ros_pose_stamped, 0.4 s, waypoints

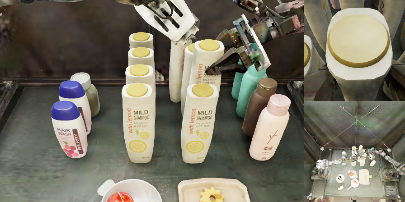R 214 -122 226, -3 85 -52, 100 3 -2, 38. L 201 -55 327, 63 -49 -60, 75 57 33, 51. Camera -303 -12 577, 75 2 -66, 1 -100 -1
right_pose: {position: {x: 0.2139, y: -0.1220, z: 0.2260}, orientation: {x: -0.613, y: -0.622, z: -0.335, w: 0.354}}
right_gripper: {position: 0.0385}
left_pose: {position: {x: 0.2012, y: -0.0552, z: 0.3271}, orientation: {x: 0.459, y: 0.768, z: -0.052, w: 0.444}}
left_gripper: {position: 0.0509}

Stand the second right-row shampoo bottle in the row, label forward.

right_pose: {position: {x: 0.2112, y: -0.1047, z: 0.1899}, orientation: {x: -0.607, y: -0.617, z: -0.336, w: 0.372}}
right_gripper: {position: 0.0000}
left_pose: {position: {x: 0.2297, y: -0.0653, z: 0.2943}, orientation: {x: 0.410, y: 0.822, z: -0.073, w: 0.389}}
left_gripper: {position: 0.0522}
